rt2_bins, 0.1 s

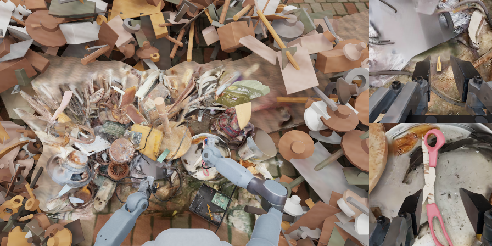R 617 -138 154, 42 -4 -91, -10 -99 -1, 45. L 416 200 139, 53 -14 -84, -23 -97 1, 23. Camera 74 5 1551, 47 1 -88, 0 -100 0

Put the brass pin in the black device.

0 128 128 128 128 128 128 140 128 127 123 129 133 126 197
